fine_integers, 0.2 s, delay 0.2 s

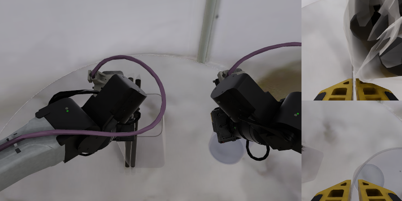R 221 -154 177, 61 14 -78, 16 -99 -6, 7. L 246 69 181, 60 -18 -78, -17 -98 9, 2. Camera -183 52 897, 54 -7 -84, -13 -99 0
22058,-15365,17706,-28635,-2017,-9904,742,24619,6878,18062,28301,-1968,9730,238

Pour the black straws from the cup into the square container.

21771,-16184,15819,-29520,-2819,-10105,0,24299,7271,16784,28982,-2236,9728,0
